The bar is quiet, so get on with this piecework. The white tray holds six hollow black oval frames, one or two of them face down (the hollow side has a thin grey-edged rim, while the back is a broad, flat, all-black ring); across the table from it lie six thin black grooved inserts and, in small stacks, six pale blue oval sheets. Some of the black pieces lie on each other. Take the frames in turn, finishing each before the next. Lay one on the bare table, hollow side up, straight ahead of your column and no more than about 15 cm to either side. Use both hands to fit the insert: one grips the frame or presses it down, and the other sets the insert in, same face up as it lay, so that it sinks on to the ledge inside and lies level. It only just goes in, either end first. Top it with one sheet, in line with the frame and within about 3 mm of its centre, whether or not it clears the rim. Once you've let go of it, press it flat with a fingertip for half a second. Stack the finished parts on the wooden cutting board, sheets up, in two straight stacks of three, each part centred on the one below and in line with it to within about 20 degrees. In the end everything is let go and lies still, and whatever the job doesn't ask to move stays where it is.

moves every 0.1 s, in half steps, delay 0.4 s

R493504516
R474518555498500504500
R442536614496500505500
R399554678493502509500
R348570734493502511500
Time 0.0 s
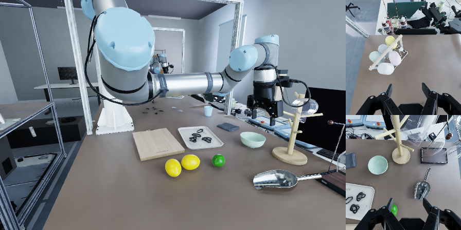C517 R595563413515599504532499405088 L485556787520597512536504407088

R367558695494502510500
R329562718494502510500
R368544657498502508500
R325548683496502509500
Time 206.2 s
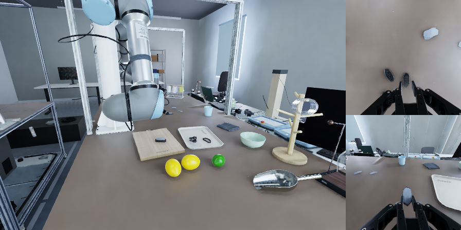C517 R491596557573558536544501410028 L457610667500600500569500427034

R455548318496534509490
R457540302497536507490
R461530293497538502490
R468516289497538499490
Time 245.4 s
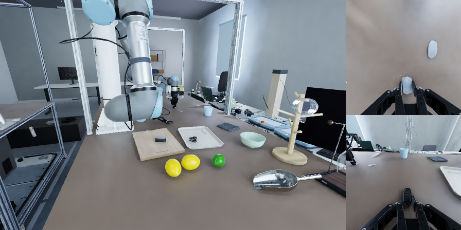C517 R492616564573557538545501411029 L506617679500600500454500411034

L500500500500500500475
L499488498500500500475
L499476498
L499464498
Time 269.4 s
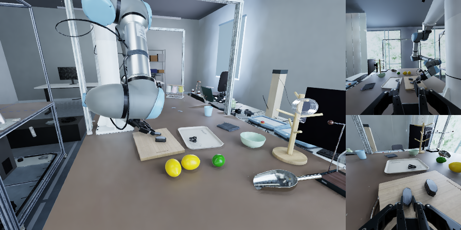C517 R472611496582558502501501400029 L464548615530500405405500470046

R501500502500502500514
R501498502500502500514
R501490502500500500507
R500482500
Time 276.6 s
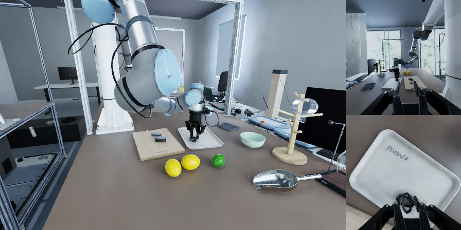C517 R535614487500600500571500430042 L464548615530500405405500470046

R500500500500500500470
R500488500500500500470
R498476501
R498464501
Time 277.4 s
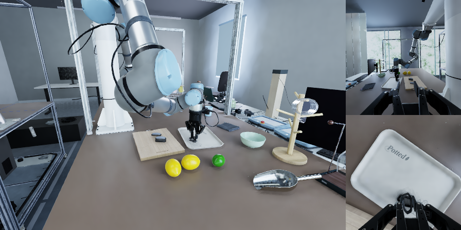C517 R535614487499600500571501430030 L464548615530500405405500470046

R503488498
R503492498
R503496498
hold
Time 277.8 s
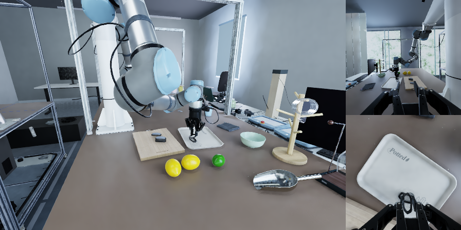C517 R534609487499600500571501430030 L464548615530500405405500470046

hold
hold
hold
R500500504
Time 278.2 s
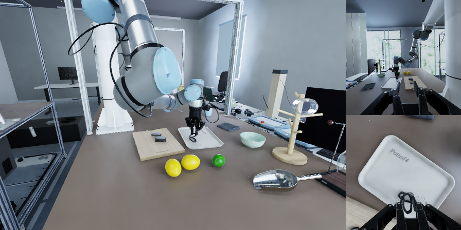C517 R535608487500600500571500430030 L464548615530500405405500470046

R500500519505496497490
R498498540511492496490
R494496569519484493490
R488492598525478492490
R483486624533470490490
R475478650542464489490
R466468671550460487490
R453456688556456485490
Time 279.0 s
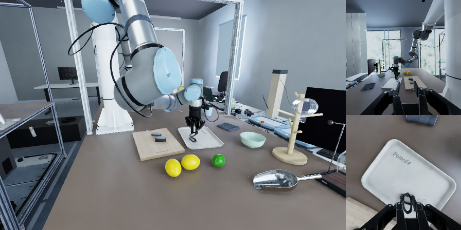C517 R535607491501600504574502432030 L464548615530500405405500470046

R442444700563454484490
R427428706567452484490
R413412707571450483490
R399398702576450483490
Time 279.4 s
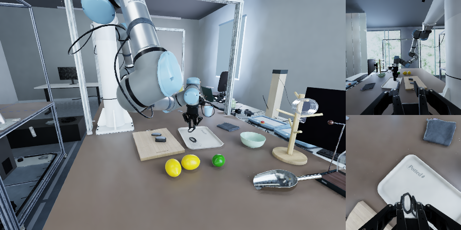C517 R532604510505597524584509446030 L464548615530500405405500470046

R386382693580450483490
R378370679581452484490
R370360661584454485490
R365352641582456486490
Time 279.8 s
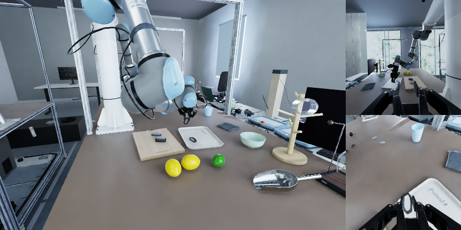C517 R524595535504586551593515468030 L464548615530500405405500470046

R363348618583458488490
R364348597580460490490
R370350575578464491490
R377358555575466493490
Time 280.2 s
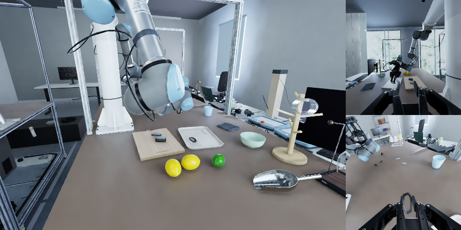C517 R510580557496564577599515493030 L464548615530500405405500470046

R387366537570470496490
R398380521563474497490
R411394511556478500490
R425412503547482500490
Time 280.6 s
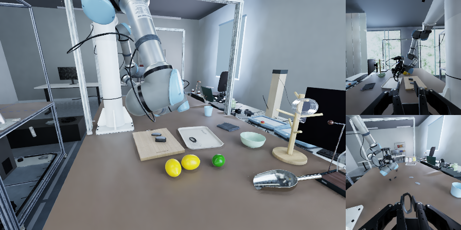C517 R494561568484535592599510513030 L464548615530500405405500470046

R441430498538486501490
R457450498528490500490
R473470497519494500490
R483484499510496501490
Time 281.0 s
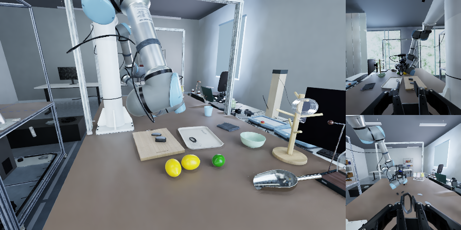C517 R482547571475511596597504525030 L464548615530500405405500470046

R490492499
R493498500
R496500500
R497500502
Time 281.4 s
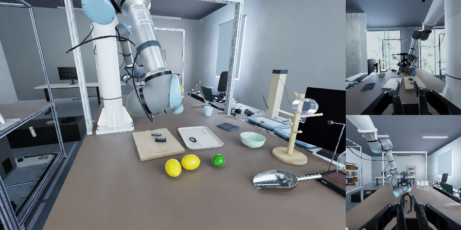C517 R478541570471500596596501529030 L464548615530500405405500470046

hold
hold
L517502458
L549504364
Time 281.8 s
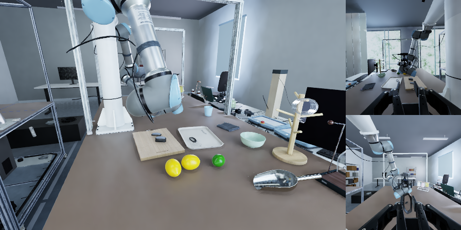C517 R477541570470499596596500530030 L464548615530500405405500470046

L575504270
L568502290
L560498292
L538496356
L524498407
L513498448
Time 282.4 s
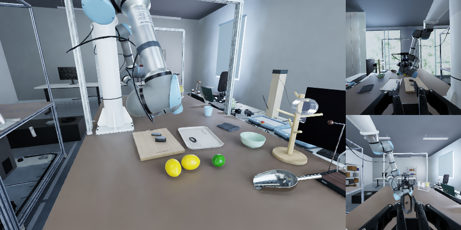C517 R477541570470500595595501530030 L470549598530500405405500470046

L506500475
L503500489
L501500495
hold
